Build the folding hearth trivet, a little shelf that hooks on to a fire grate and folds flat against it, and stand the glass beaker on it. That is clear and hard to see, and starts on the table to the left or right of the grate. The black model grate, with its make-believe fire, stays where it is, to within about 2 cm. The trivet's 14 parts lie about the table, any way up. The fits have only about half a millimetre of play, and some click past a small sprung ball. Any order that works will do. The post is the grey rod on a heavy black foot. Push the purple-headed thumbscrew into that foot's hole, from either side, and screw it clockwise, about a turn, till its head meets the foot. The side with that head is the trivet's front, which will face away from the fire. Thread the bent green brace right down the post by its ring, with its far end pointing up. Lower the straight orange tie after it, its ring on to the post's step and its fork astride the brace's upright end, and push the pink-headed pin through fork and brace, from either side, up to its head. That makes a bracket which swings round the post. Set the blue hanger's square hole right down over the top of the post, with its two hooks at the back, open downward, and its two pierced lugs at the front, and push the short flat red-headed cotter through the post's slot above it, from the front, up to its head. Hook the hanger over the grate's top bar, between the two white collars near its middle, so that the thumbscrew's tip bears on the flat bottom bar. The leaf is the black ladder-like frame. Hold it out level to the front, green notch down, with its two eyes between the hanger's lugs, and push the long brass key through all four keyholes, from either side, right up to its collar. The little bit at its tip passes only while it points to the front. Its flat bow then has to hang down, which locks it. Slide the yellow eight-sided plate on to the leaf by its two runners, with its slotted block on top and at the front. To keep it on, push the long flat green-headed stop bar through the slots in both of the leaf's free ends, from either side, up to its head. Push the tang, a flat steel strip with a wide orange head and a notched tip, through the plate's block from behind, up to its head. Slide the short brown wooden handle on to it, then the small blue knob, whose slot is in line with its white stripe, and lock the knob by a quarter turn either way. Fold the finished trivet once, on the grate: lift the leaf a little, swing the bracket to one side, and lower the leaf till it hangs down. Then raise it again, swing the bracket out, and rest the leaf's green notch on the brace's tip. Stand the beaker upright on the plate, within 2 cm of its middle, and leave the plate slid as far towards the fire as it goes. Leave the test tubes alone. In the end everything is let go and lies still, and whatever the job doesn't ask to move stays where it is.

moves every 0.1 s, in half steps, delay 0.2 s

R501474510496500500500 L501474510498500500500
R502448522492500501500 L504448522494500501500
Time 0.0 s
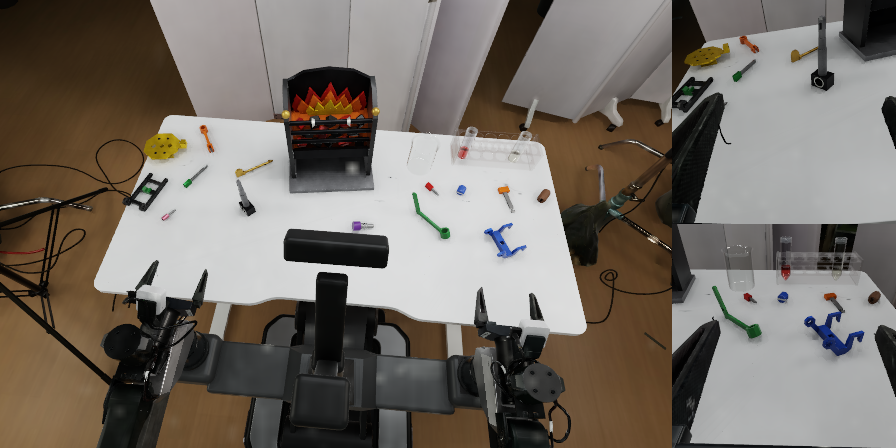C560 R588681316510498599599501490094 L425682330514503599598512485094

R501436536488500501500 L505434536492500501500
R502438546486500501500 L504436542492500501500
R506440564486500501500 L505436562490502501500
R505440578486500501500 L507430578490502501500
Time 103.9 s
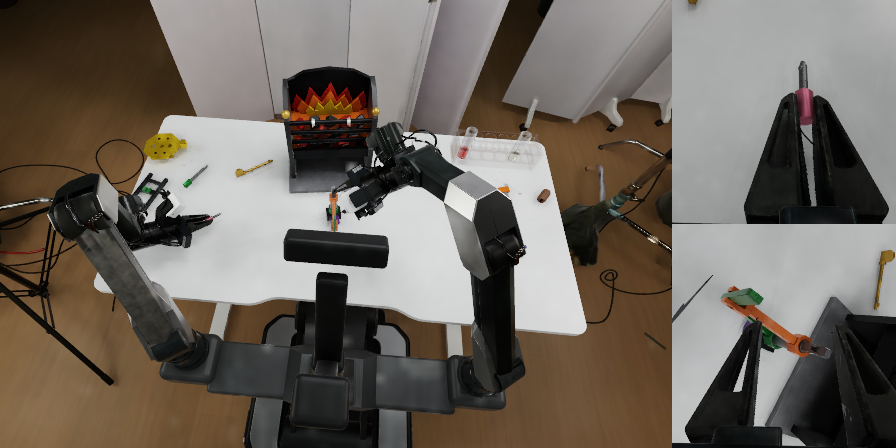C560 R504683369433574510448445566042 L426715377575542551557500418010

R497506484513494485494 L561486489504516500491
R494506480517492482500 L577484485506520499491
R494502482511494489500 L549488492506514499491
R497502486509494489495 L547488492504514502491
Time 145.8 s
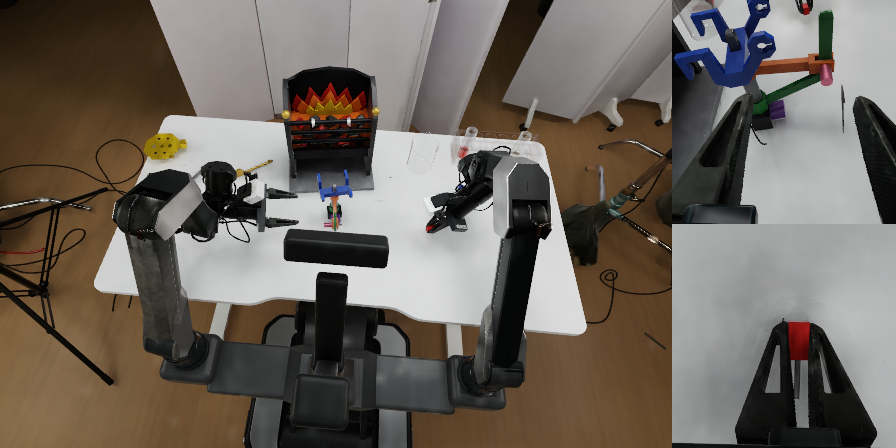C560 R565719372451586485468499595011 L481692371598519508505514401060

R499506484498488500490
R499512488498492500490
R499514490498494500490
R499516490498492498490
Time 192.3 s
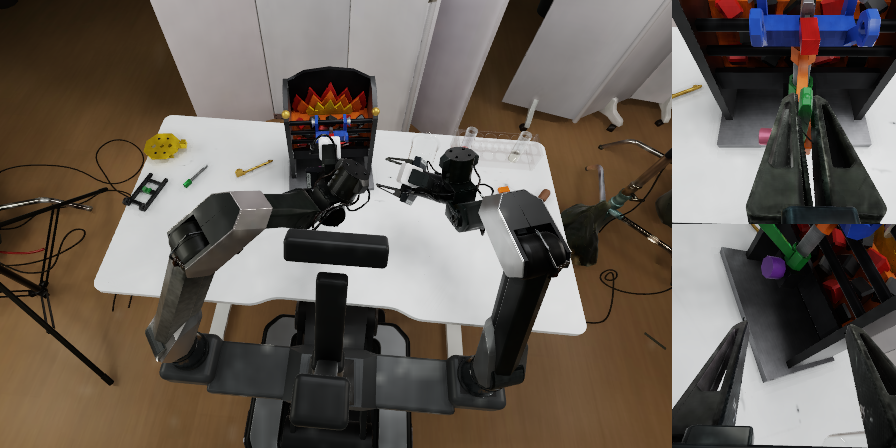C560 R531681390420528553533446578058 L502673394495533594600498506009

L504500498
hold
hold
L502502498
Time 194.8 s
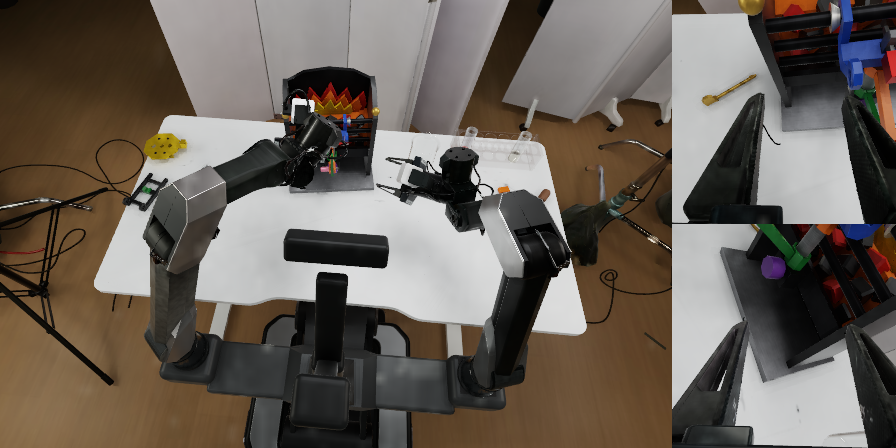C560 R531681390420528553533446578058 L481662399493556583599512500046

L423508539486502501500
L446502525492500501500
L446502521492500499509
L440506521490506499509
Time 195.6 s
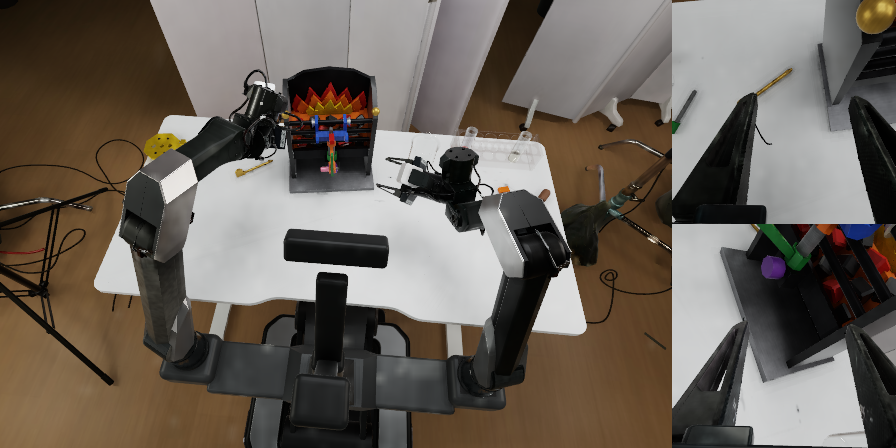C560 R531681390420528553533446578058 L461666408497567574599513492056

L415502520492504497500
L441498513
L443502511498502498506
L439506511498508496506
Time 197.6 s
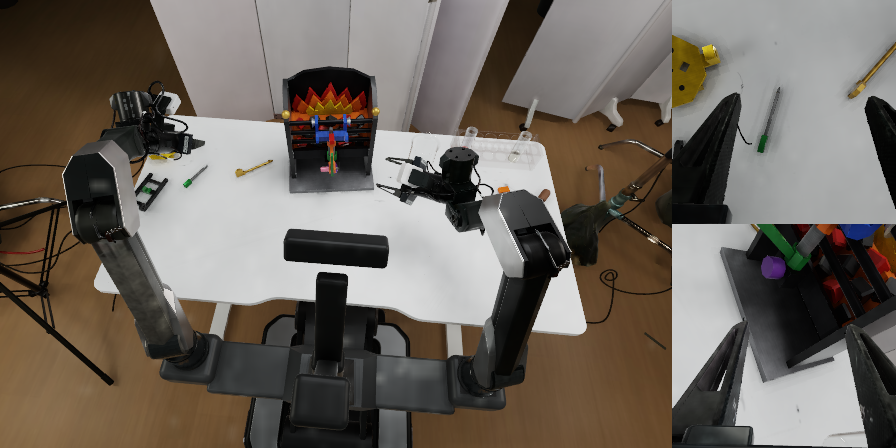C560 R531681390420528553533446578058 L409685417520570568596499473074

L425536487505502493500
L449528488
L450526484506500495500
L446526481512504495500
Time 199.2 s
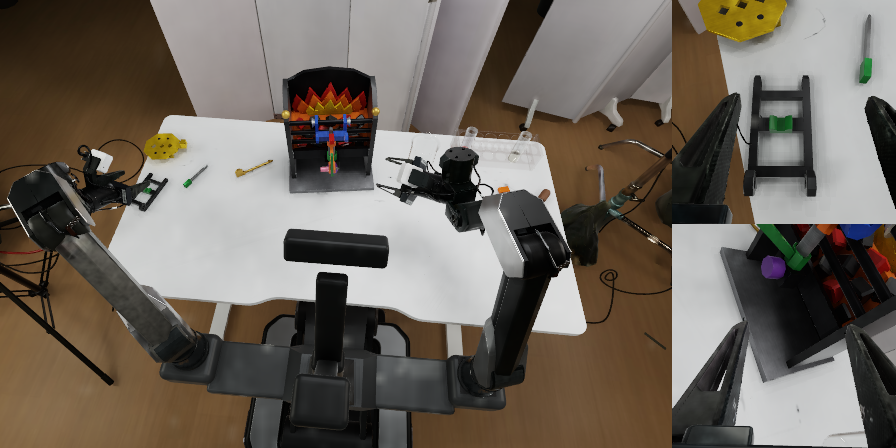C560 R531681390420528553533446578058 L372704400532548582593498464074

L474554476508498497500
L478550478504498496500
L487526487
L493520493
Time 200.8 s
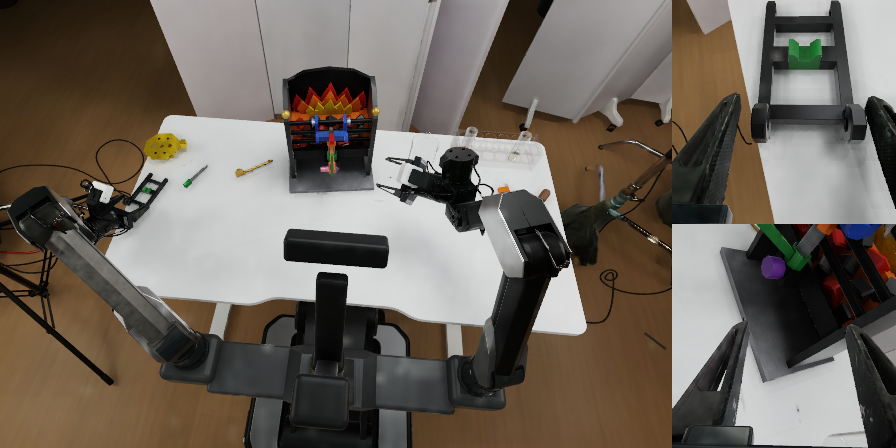C560 R531681390420528553533446578058 L368721396532542585594501465074

hold
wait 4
L505504510
L512508519500502498500
L516510521
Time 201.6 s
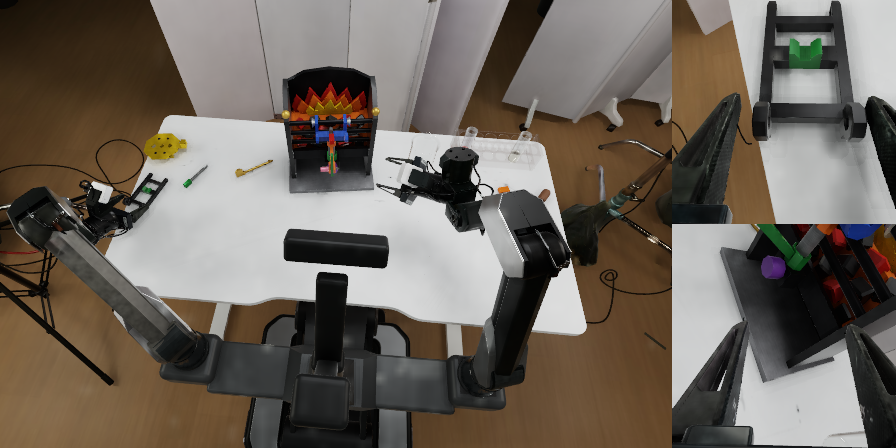C560 R531681390420528553533446578058 L367721396532541585594501465074

L514508519
L508506517
L506506518
L508506517
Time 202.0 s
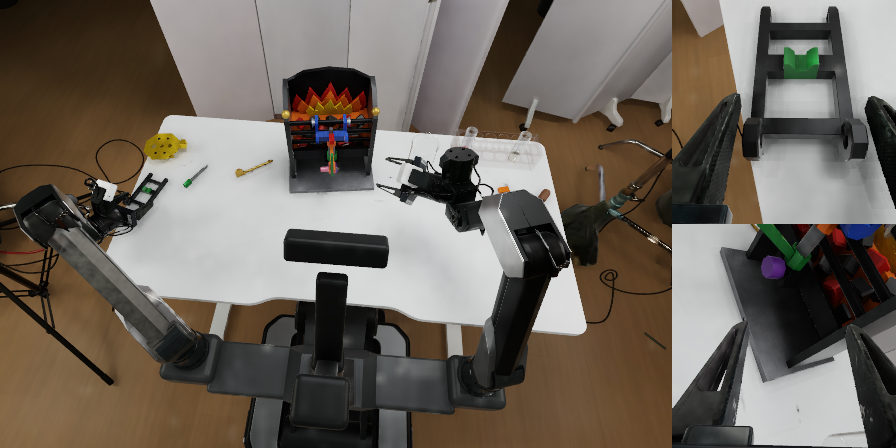C560 R531681390420528553533446578058 L369722399533541585593500464074

L506506518
L505506516
L503504510
L503502506
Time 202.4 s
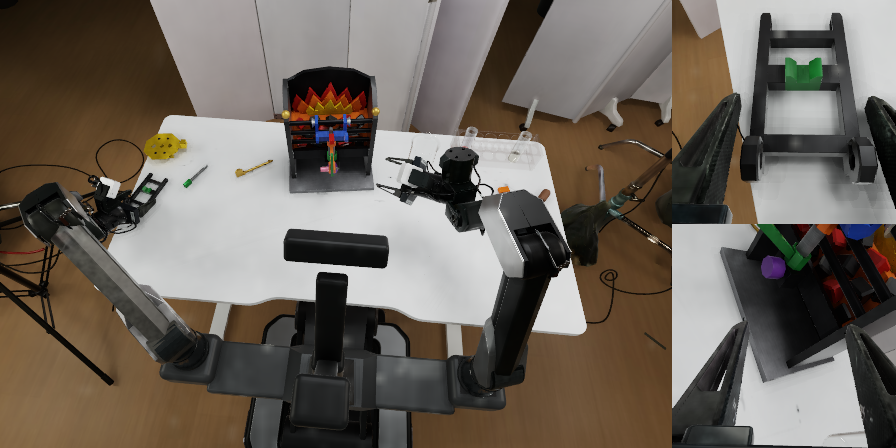C560 R531681390420528553533446578058 L370723401533541585593500464074

L500500504500500500460
L502500504500500500460
L502500504500500500460
L502500504500500500460
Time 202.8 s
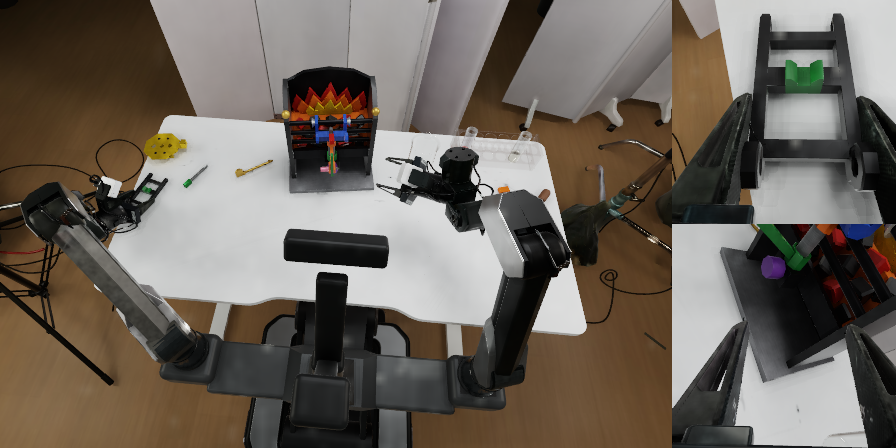C560 R531681390420528553533446578058 L370723402533541585593500464060

L502500502500500500460
L500500502500500500460
hold
hold
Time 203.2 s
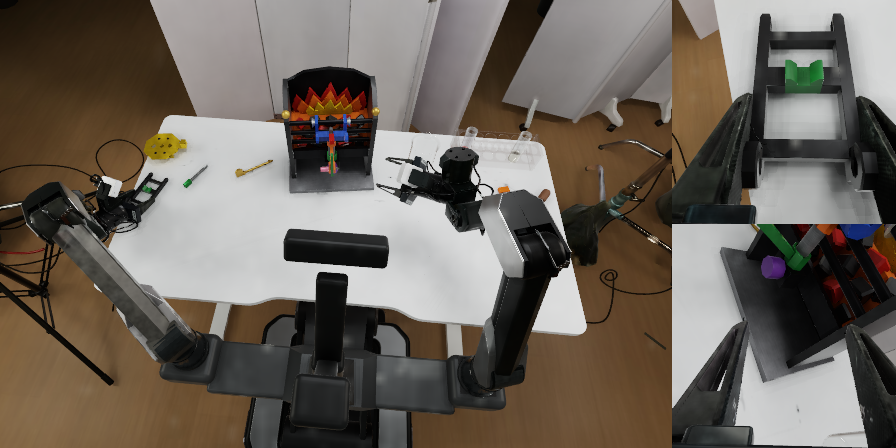C560 R531680390419528552532446578058 L371723402533541585593500464060

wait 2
R480486482502490504500 L515476491502504502490
R461472463505480508500 L531452483506510501490
R452468456507476509508 L550444475510516503490
R456466456507478509508 L558448473514518505490
R456472458505478510505 L563458468514518503490
R471480472505486506500 L542472478510512503490
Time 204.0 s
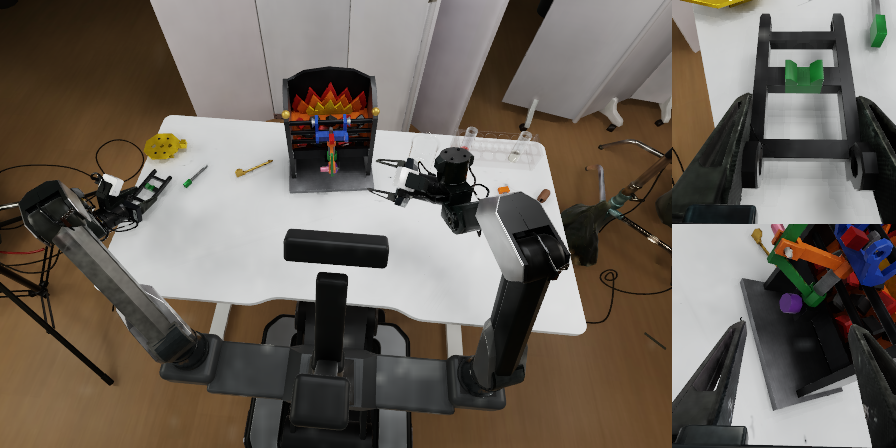C560 R522675382411521540523445580065 L380715398541536584589504455060

R471480472505486506505 L542470478510514503490
R465474465505480508505 L552464473512518503490
R456468460507476509500 L561458468512518503490
R470476475505486508500 L542472478508512501490
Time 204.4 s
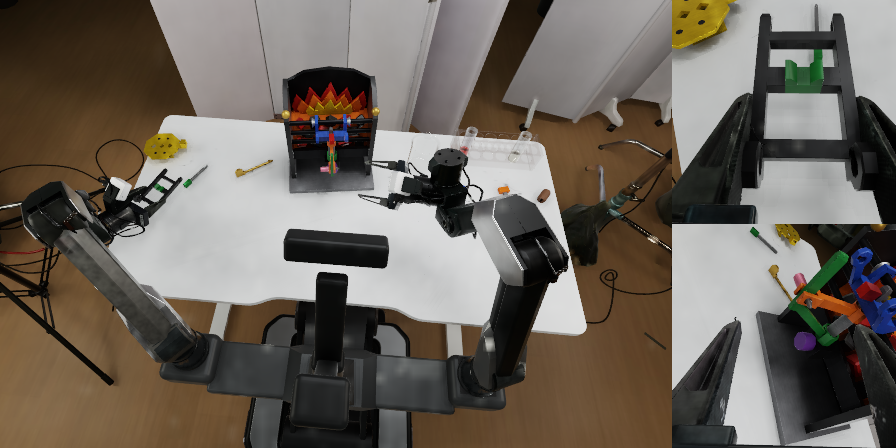C560 R517671377406516531517444581070 L388710394548532582585509448060

R470478475505486508500 L544472478508514501490
R463478467505482508500 L554466473512516503490
R456476460505478510500 L565458466514520501490
R469480473505484506500 L544470476510514501490
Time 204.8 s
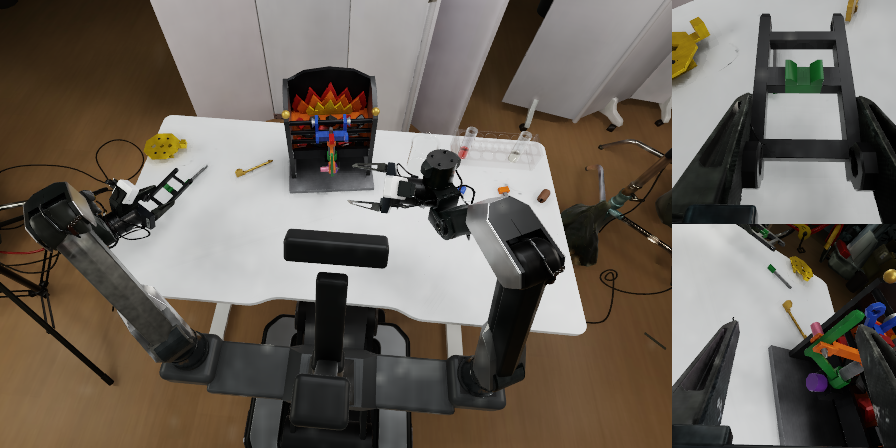C560 R510667371403510520511443581070 L397704389555527579579513440060

R469480473505484506500 L542472478508512501490
R463476467505480508500 L554466471512516503490
R454472460505478510500 L565458466514520503490
R470482475505486506500 L542470476510514503490
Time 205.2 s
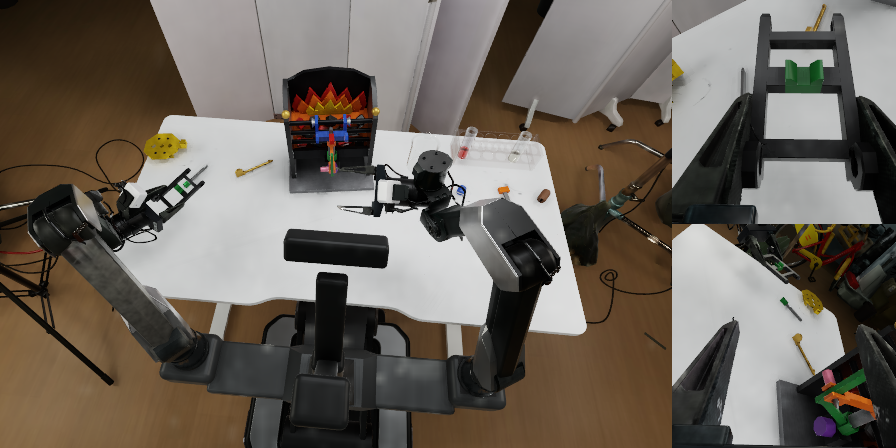C560 R503662364400505508503440580070 L407698384563522575573518434060

R469482473505484508500 L542472476510514503490
R465476467505480510500 L552466473512516503490
R456474462507478509500 L563458468514520503490
R470482475505486506500 L544470476510514503490
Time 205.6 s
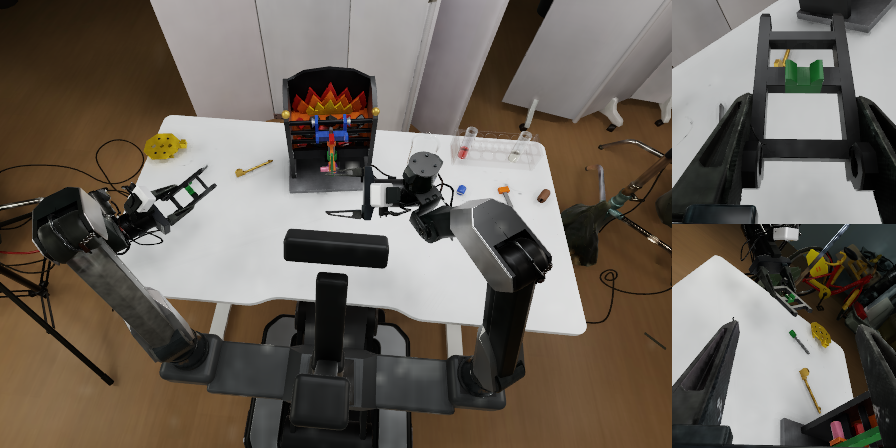C560 R497657358400499496497438579070 L416692380570519569565524428060

R474486478502488504500 L544472476510514503490
R474486478503486506500 L554466471512516501490
R472482474505484508500 L563460464514520501490
R480490482502490504500 L544472474510514501490
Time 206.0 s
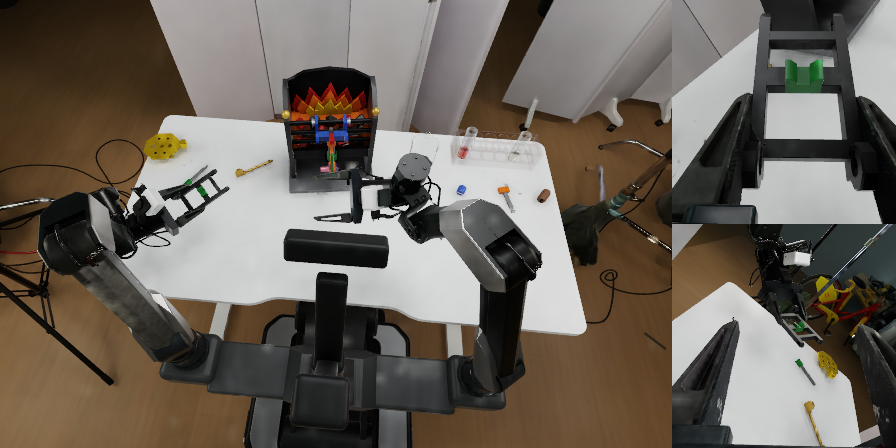C560 R491654352401496486492437577070 L425686375576515563557530424060

R491496493 L544472474510514501490
L554466471512518503490
L563460464514522505490
L544472474510514503490
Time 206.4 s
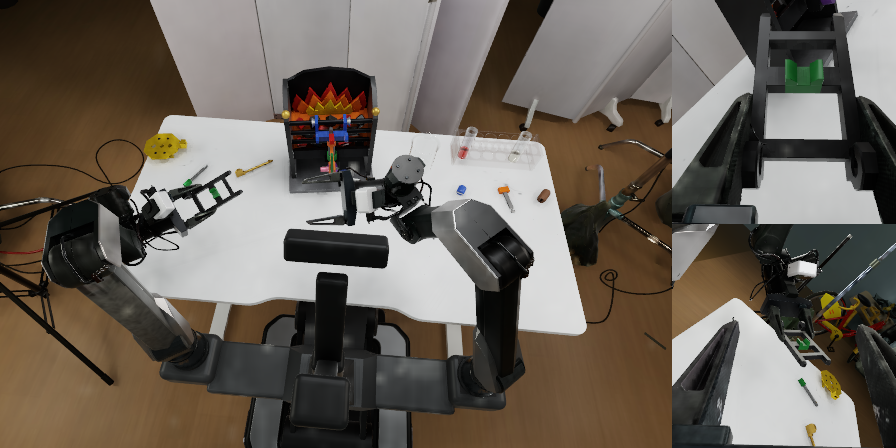C560 R489653350402494482490435576070 L435680371582512556549537421060

L544472474510514501490
L552468471512516503490
L561462466514520505490
L542472474510514503490
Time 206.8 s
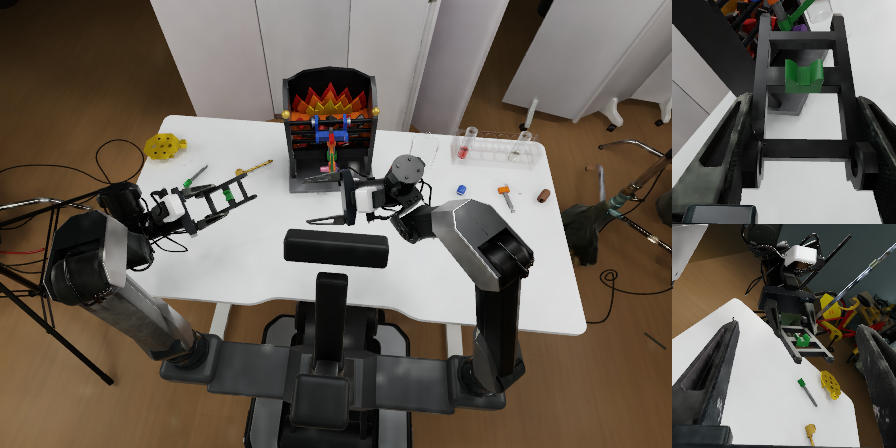C560 R489652350402494482490435576070 L444674366587509548540543419060

L542472476512514501490
L550466473514514501490
L561460466516520503490
L544472474512514503490
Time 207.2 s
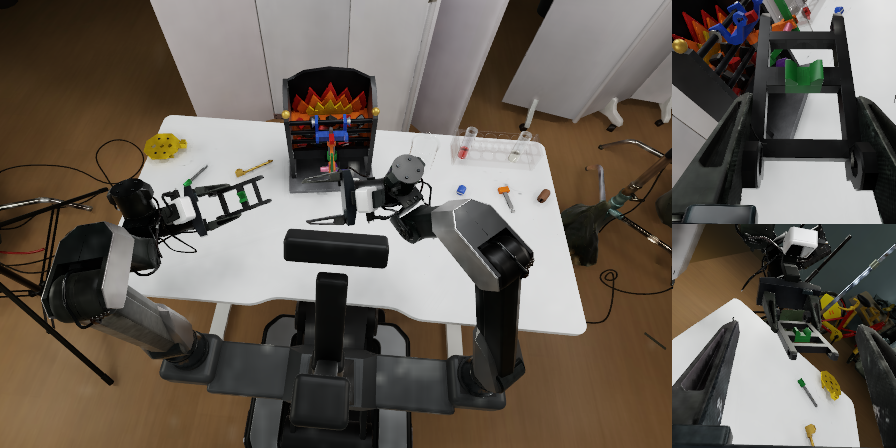C560 R489652350402494482490435576070 L453668361591507540531550419060

L544470474512514503490
L548470472510516503490
L549466470512518503490
L542470476512514501490
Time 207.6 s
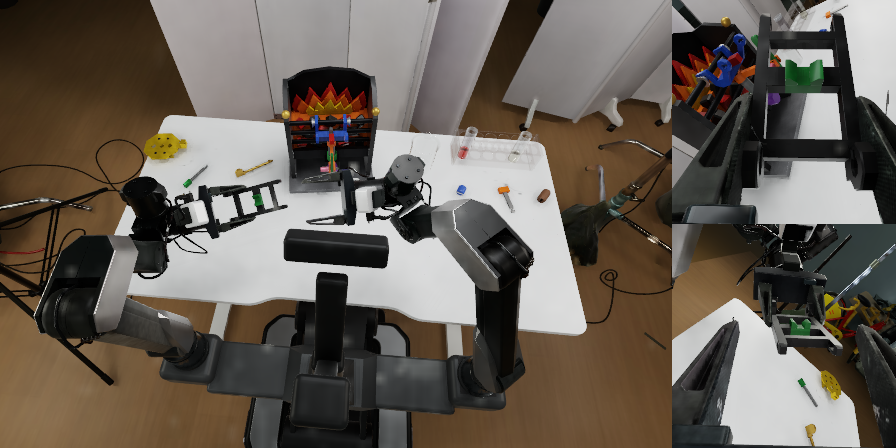C560 R489652350402494482490435576070 L463663356595507531522556420060

L525482486508508501490
L519486486506508501490
L519486488506506501490
L521484488506506501490
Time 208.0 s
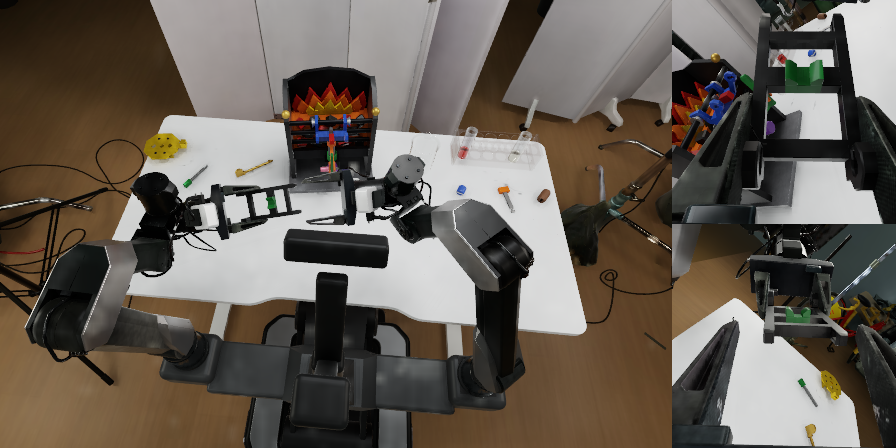C560 R489652350402494482490435576070 L468659353597506524516560421060

L517486488506506499490
L513488491506506499490
L511490491504504500490
L511490493504504502490
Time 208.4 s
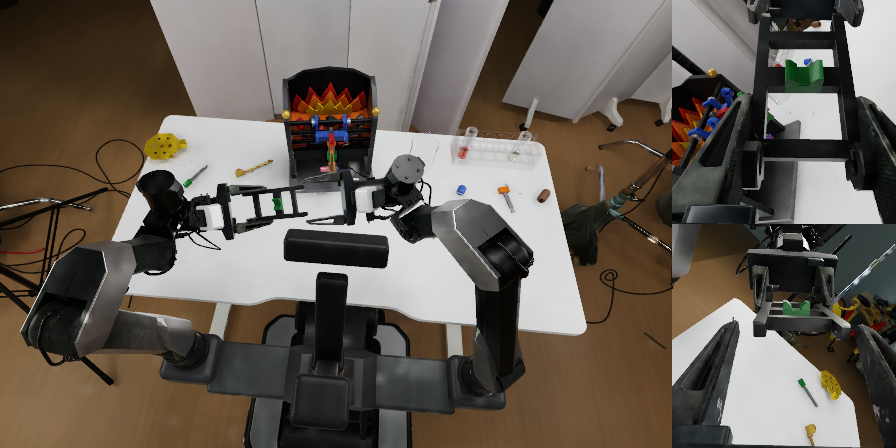C560 R489652350402494482490435576070 L472657351598506521513562423060

L513490491504504502490
L509492493
L504496496
hold
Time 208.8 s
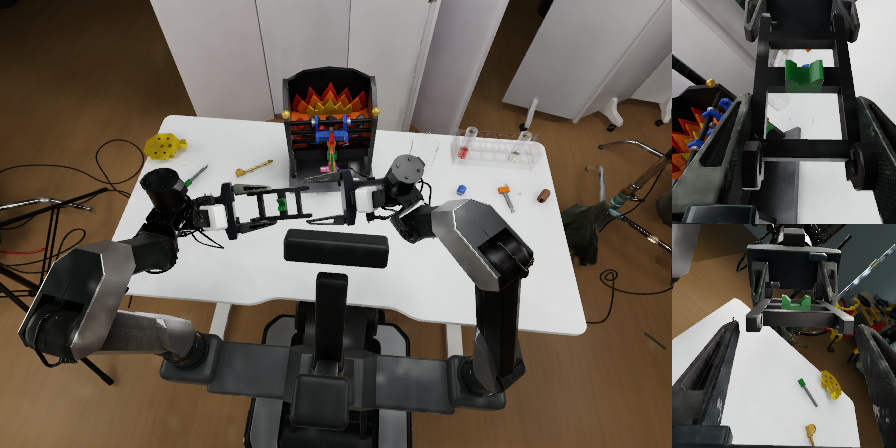C560 R489652350402494482490435576070 L474656350598506519511563423060

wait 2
R486500499
R476502498498498500500
R471502495
R480502496
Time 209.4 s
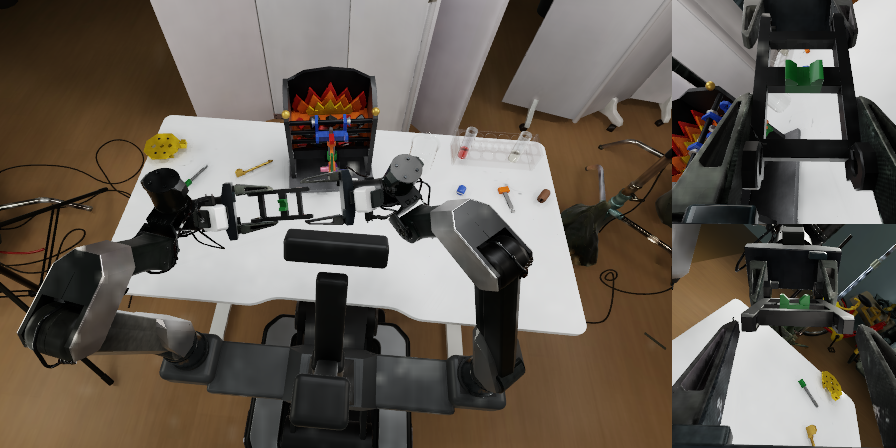C560 R487652350402494481489436576070 L474656350598506519511563423060

R484500497
R486498497
R484500497
R484500495
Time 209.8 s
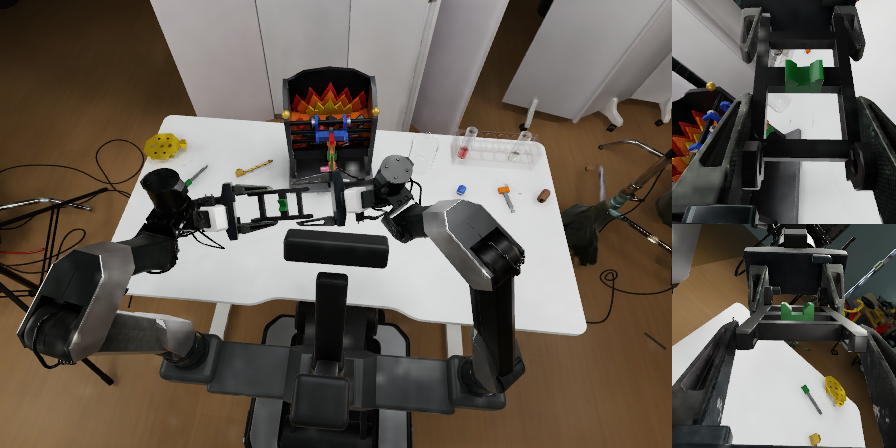C560 R484653350402494480489437576070 L474655350598506519511564424060

R484498495
R490498497
R496498498
R500500500502500500460
